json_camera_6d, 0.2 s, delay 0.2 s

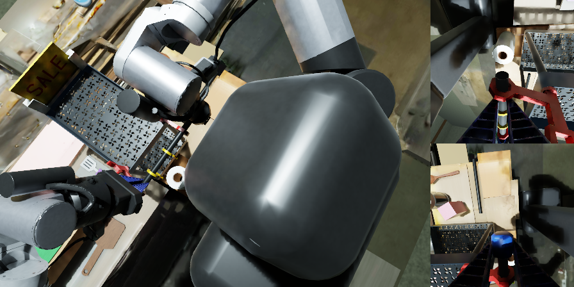R -52 -81 658, 16 1 99, 80 58 -13, 32. L -181 101 634, 31 2 95, -81 -52 28, 14. Camera 950, 0 -18 -98
{"right": {"position": [-0.052, -0.081, 0.658], "rotation": [0.578, -0.811, -0.089, 0.800, 0.584, -0.135], "gripper": 0.032}, "left": {"position": [-0.181, 0.101, 0.634], "rotation": [-0.496, 0.855, 0.151, -0.809, -0.518, 0.277], "gripper": 0.014}}

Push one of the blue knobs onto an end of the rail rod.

{"right": {"position": [-0.056, -0.075, 0.657], "rotation": [0.575, -0.814, -0.086, 0.801, 0.581, -0.143], "gripper": 0.000}, "left": {"position": [-0.181, 0.101, 0.634], "rotation": [-0.497, 0.855, 0.149, -0.809, -0.518, 0.277], "gripper": 0.000}}
